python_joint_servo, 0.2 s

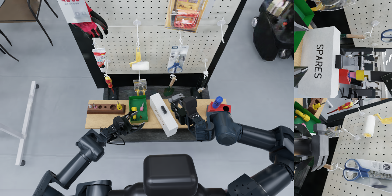R joints -64 -61 63 -143 -109 26 -62, 428 -76 432, 81 36 -46, 41 -91 0, 30. L joints 3 55 -24 -123 40 15 -18, 418 104 263, 53 -80 -27, -84 -55 -2, 68. Camera 15 48 1322, 44 1 -90, -1 -100 -2
right.servo_j([-1.111, -1.064, 1.099, -2.498, -1.898, 0.457, -1.082])
right.gripper.move(0.030)
left.servo_j([0.059, 0.956, -0.418, -2.153, 0.696, 0.255, -0.308])
left.gripper.move(0.068)

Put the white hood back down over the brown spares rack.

right.servo_j([-1.088, -1.179, 1.075, -2.535, -1.900, 0.432, -1.033])
right.gripper.move(0.000)
left.servo_j([-0.014, 0.941, -0.439, -2.185, 0.716, 0.360, -0.309])
left.gripper.move(0.069)
